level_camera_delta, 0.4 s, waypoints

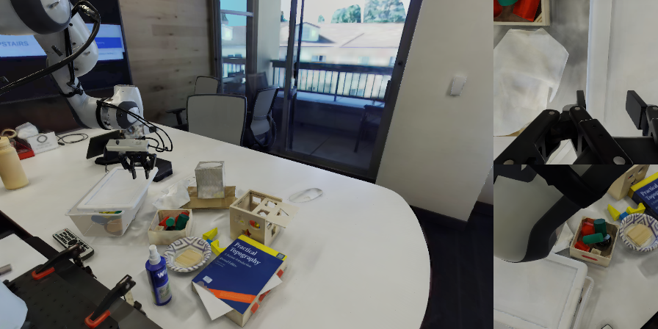R -414 487 913, -2 100 0, -100 -2 -2, 46. Camera 658, 0 43 90, 100 0 0

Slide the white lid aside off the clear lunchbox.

R500548495499499499501
